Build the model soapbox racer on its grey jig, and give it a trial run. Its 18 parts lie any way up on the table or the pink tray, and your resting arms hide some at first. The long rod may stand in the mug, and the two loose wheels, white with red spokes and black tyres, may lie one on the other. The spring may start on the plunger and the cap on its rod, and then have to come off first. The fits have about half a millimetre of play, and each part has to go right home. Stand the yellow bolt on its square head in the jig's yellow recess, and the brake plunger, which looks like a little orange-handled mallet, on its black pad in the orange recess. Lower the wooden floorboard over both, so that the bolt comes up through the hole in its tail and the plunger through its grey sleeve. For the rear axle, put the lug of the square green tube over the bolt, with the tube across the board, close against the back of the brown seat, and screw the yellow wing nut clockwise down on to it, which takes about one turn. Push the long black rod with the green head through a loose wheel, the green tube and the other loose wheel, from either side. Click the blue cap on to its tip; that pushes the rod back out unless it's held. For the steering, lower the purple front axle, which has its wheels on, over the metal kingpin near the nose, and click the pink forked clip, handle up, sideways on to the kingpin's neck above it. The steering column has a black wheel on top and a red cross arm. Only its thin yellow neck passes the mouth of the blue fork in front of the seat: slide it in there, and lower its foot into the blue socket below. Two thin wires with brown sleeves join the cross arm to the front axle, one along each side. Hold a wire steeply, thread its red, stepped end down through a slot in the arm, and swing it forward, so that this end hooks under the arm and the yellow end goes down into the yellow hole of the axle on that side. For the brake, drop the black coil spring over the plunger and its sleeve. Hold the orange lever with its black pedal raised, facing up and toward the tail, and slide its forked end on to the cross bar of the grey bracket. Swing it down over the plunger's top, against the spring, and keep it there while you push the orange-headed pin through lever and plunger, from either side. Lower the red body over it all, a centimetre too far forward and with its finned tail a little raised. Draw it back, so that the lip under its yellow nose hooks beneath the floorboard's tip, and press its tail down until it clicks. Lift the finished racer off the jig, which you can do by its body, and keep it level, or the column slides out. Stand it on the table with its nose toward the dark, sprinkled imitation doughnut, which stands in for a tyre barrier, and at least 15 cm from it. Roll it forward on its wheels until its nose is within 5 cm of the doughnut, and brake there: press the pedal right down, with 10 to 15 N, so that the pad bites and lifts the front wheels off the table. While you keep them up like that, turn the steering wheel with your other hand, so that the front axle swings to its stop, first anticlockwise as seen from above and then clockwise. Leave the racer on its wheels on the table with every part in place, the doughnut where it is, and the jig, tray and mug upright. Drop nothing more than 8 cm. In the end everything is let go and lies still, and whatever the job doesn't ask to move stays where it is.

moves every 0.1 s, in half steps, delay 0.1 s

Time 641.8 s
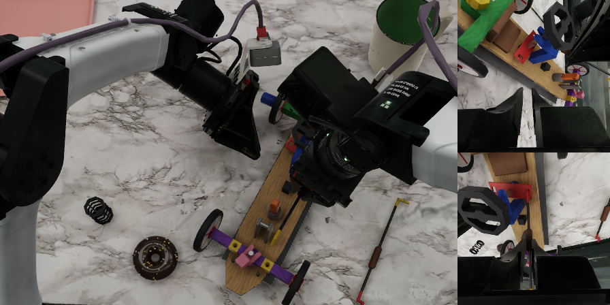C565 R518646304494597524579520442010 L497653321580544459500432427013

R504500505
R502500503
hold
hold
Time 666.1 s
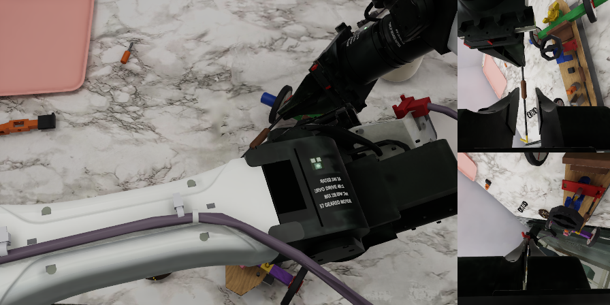C565 R511626323441581504564549441003 L506618306507563577552564443024

L486492508507494502500
L488492507507494502500
L491494504504496502500
L494496502
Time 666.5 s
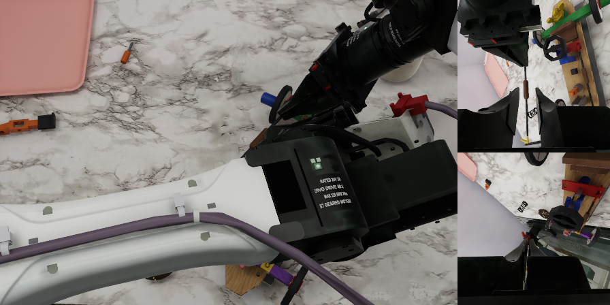C565 R511626323441581504564549441003 L506618306505561579553566446024

L494498499
L496500498
L496500498
hold
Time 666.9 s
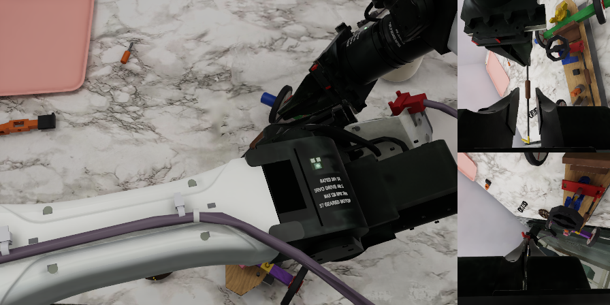C565 R511626323442581504564549441003 L505618307504560580553567448024

hold
hold
L500502503
L496506505
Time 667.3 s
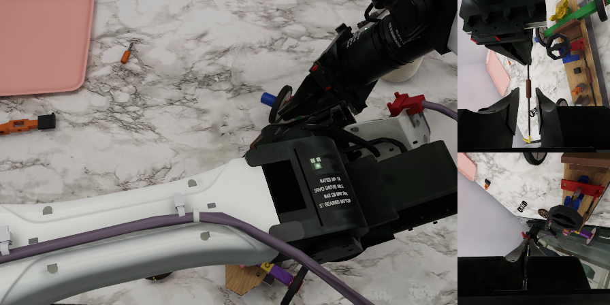C565 R511626323442581504564549441003 L504618307503560580552567447024

L490512513501502502500
L488518517
L494512515
L501504514504506495500
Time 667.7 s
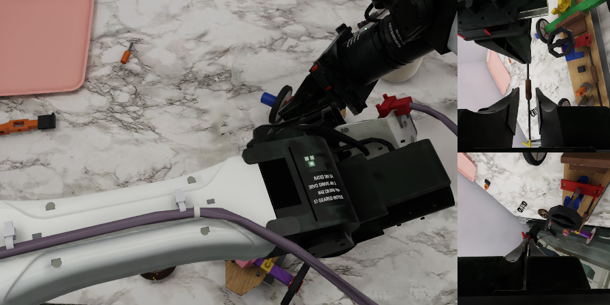C565 R511626323442581504564549441003 L502621308500561580551569448024

L507502512502506493500
L505504514502506493500
L507502512502504493500
L507504512501504494500
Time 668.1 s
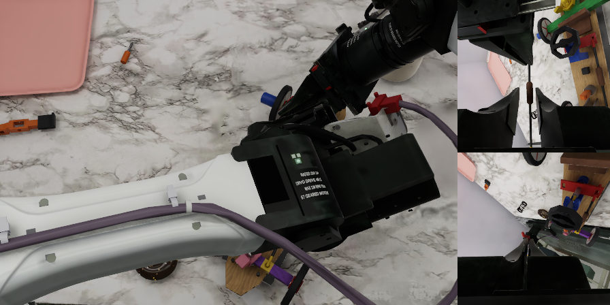C565 R511626323442581504564549441003 L500622310501560580551569448024

L507504510501506494500
L509504508501506494500
L508502507501506494500
L512498503501506494500
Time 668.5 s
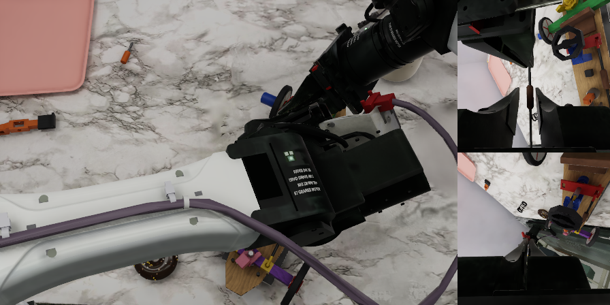C565 R511626323442581504564549441003 L500624312500559581550569449024

L513496500500504493500
L510496500499504496500
L510496500499504496500
L510496500499504496500
L510496500499504496500
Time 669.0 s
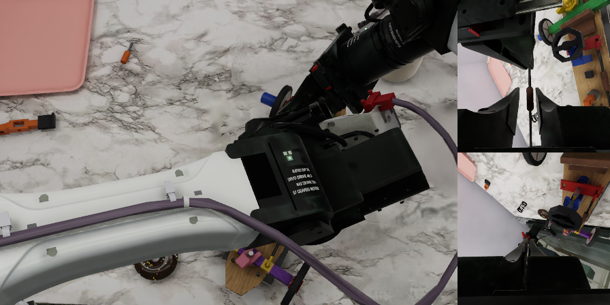C565 R511626323442581504564549441003 L500624312501559581551569449024

L509496498499504496500
L506498498
L503502498
L500504497
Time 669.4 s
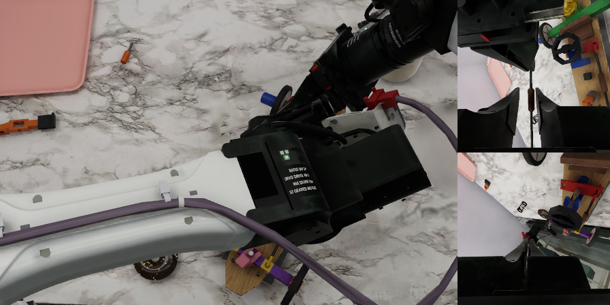C565 R511626323442581504564549441003 L501623312504559581551568448024

L500506497
L499504498
L499504498
hold
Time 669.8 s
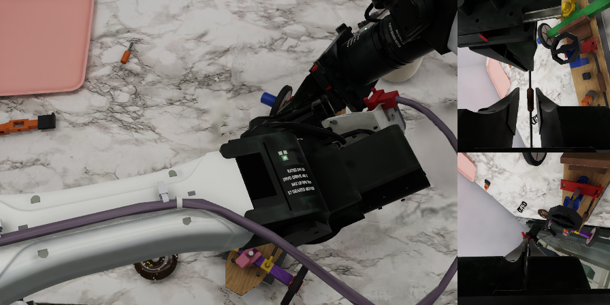C565 R511626323442581504564549441003 L501623312504559581551568448024

L499502498498500501476
L500500500500500500476
L500500500500500500485
L498498501501498502491
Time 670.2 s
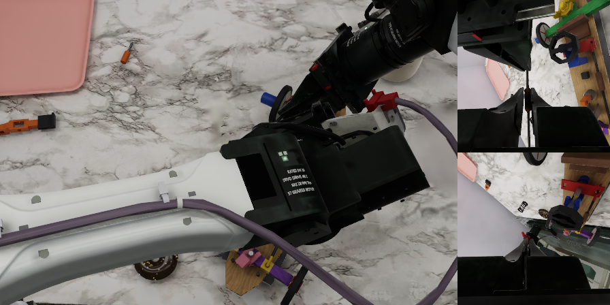C565 R511626323442581504564549440003 L501624312504560580551567447010

L498498501501498502491
L498498501501498502491
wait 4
R500500500502498499514
R500500500502498499510
R500500500502498499508
hold
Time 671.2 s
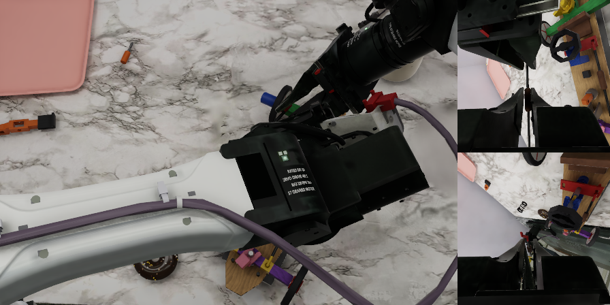C565 R511626323442581504564549441013 L500623312503560580550568447010

L505500504
L505502504
R500498503 L504502502
R502498503 L504502502
R510490507 L504500502
R519484508 L504500502
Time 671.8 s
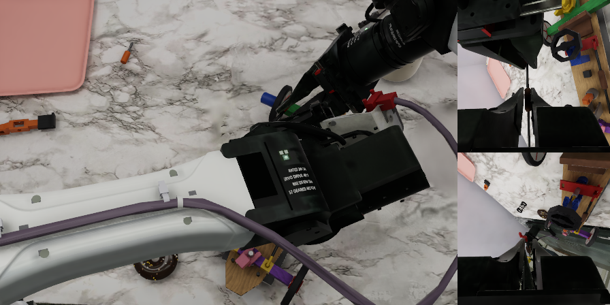C565 R511626323442582504565549441013 L500623312503560580550568447010

R534468509 L505496496
R548458511 L503490490
R560444507 L503474478
R568438501502496503500 L497460470
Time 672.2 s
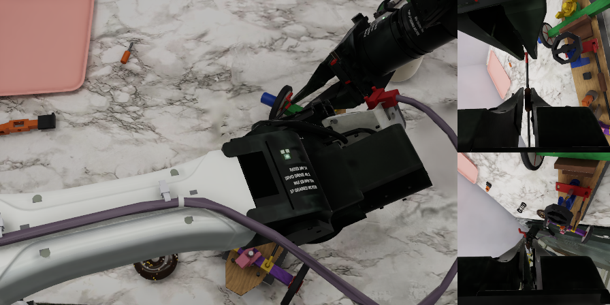C565 R517623325443582506565548441013 L501622312503559581552568448010

R582434498512484506500 L493448458490498497491
R592432498522472509500 L488446451484492495491
R600434507541456511500 L481460462469480489491
R604442514555442513500 L476482468452470483491
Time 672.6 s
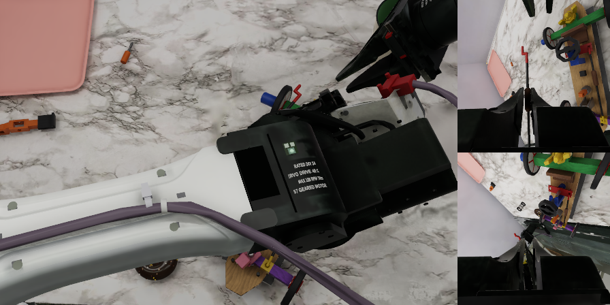C565 R531613328443582510567553448013 L503612309505559581558564450010

R582482503559432515500 L470518477433462478491
R558518491558428517500 L464542482419454473491
R513570460549430518500 L462552483412450466491
R476604435543434520500 L472552473408448462491
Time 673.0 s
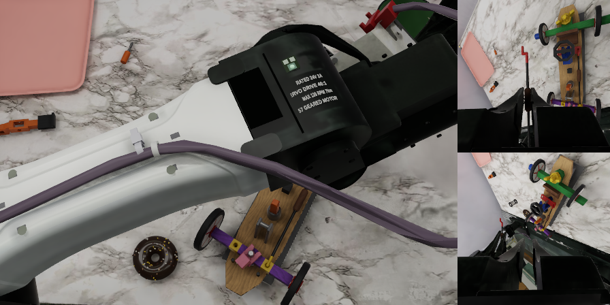C565 R547609329437575518574566483013 L503609309502574567576542451010

R451624419541442521500 L483546465406450456491
R439616423551448521500 L493542460407450453491
R429602449554456522500 L496538458404450450491
R427598470550462523500 L503532458406450448491
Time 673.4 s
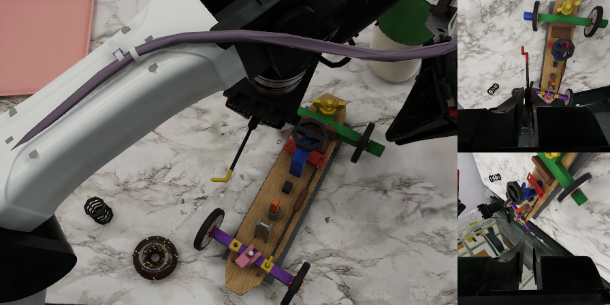C565 R543629313429570507570570510013 L501612312505593537594508467010

R431578502540474520500 L510524457405450444491
R436564518530482517500 L516520458407450443491
R447536530524490515500 L519524458407450443491
R456522528515496514500 L525514464410450438491
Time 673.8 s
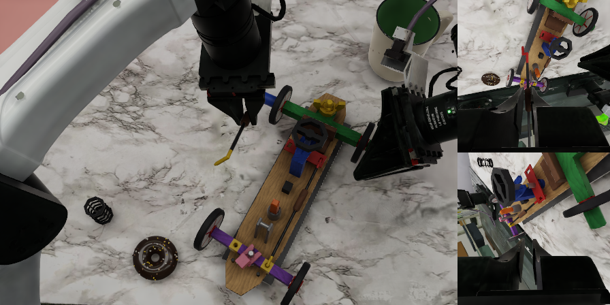C565 R535642309425566508565570531013 L499615314521598505598479498010

R467514520504500512500 L539508468421454439491
R476514508498500511500 L548500471434460439491
R481512502493500510500 L563498470453472448491
R482514496492498509500 L569502468465482454491
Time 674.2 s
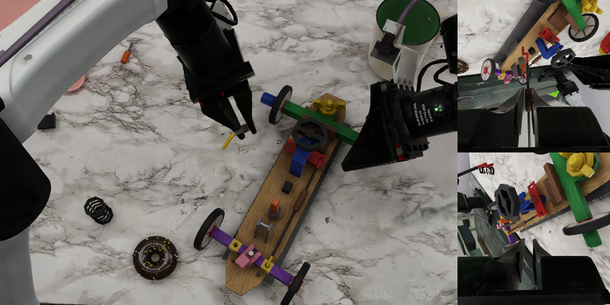C565 R533643313424564513563568537013 L500623316539590481589468534010

R482514493490498510500 L568506474478490464491
R484514492490498510500 L562512479484496469491
R487512492490498507500 L552512483489500476491
R491506494494500505500 L542516486487502480491
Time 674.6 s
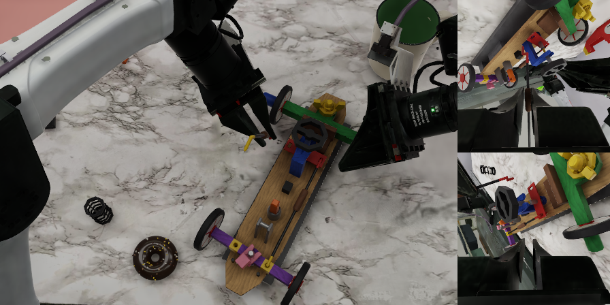C565 R532644312423563511562570535013 L506627316550584479582462543010

R494498499 L529516485486504485491
R497496500 L520516483485504486491
L515508476483504488491
L512498473485504486491
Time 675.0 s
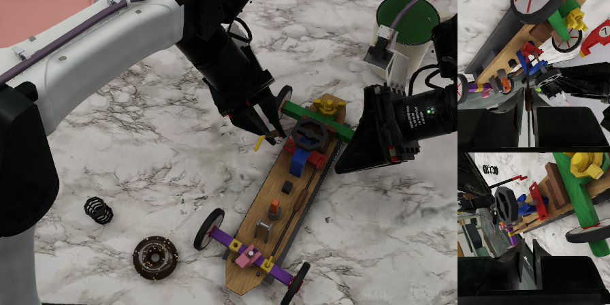C565 R530644312422561510560572534013 L509631318552583480581459543010

L510496470483504488491
L509496468484506489491
L509494468484506489491
L509494468484506489491
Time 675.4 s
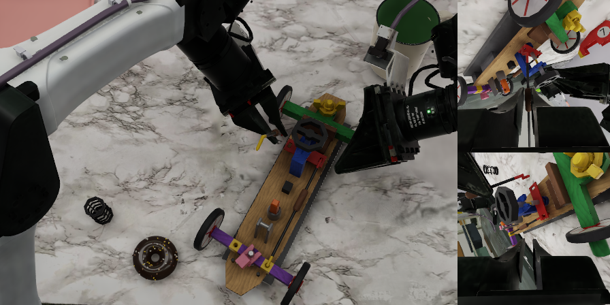C565 R530644312421561510560572534013 L510631319553583481580459543010

L507494470484506489491
L508492477488504491491
L507490482491504492491
L506492488495502494491
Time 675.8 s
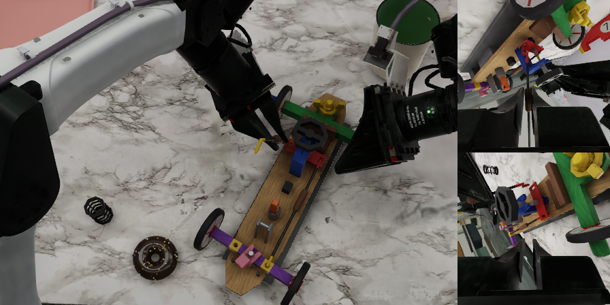C565 R530644312421561509560572534013 L510631316555580476579459544010

L502494493
hold
L500496503
L500496503
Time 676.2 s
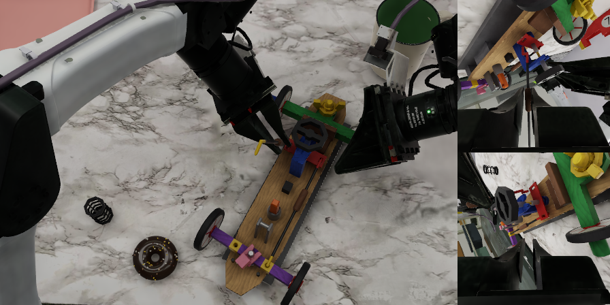C565 R530644312421561509560572534013 L510630315557578473579458545010

L500496503
L500496503
L500496503
L500498503
L500496503
L500496503
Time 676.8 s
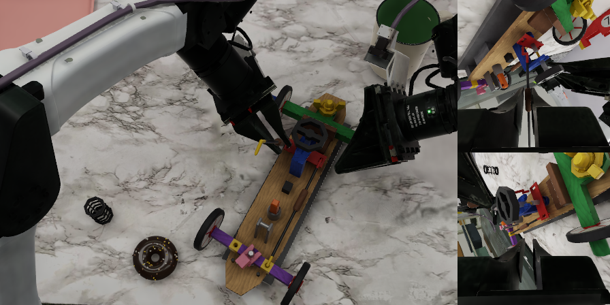C565 R530644312421561510560572534013 L510630315557578473579458545010

hold
L501498502504502502491
L501500502505504504491
L504502502508504504491
L502504503509504506491
L502502506508504504491
L500500507507502502491
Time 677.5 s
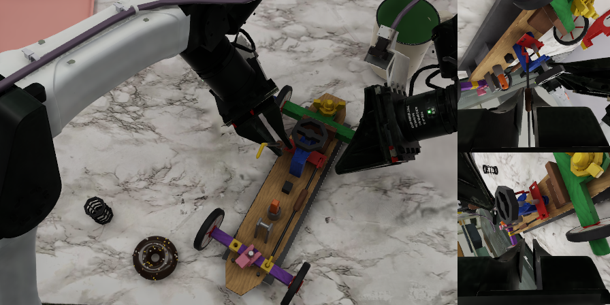C565 R530644312422562510561572534013 L511631314556579473580458543010

L500500510507502502491
L502498509
L502498509
L500498507
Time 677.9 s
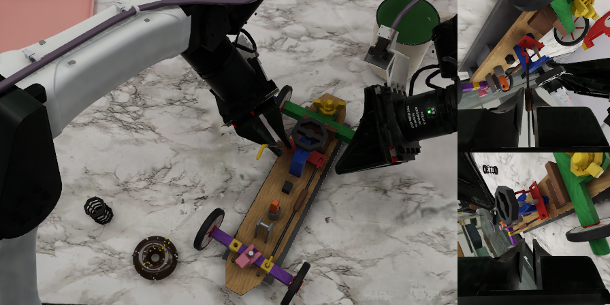C565 R530644312422562510561572534013 L511631315555580474580458542010

hold
L499504498
L499504498
L499504498
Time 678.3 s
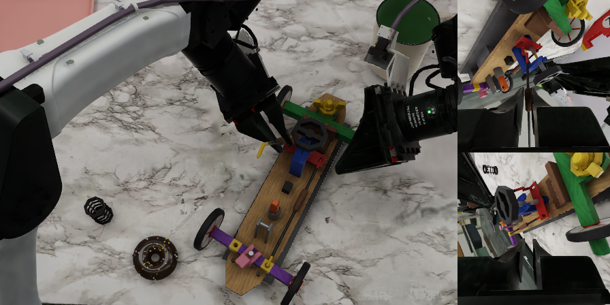C565 R530644312422562510561572534013 L511631315555580476581457541010

hold
L499504498
L499504498
L500504500
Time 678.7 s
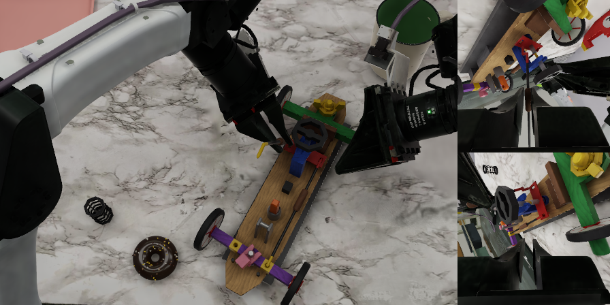C565 R530644312422562510561572534013 L511630315554580476581457541010

L500504500
L500504500
hold
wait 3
L500502500
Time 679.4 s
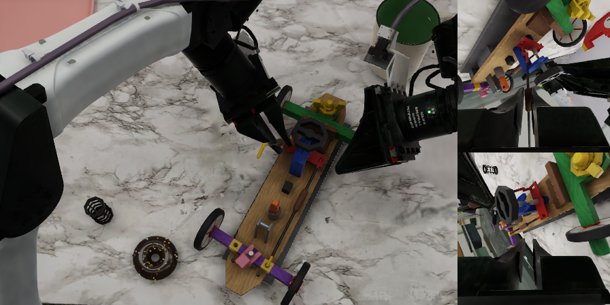C565 R530644312422562510561572534013 L511631315554580475581458541010

L501504502
L500504503
L501506504
L501506504
L501506504
L502504506
L502504506
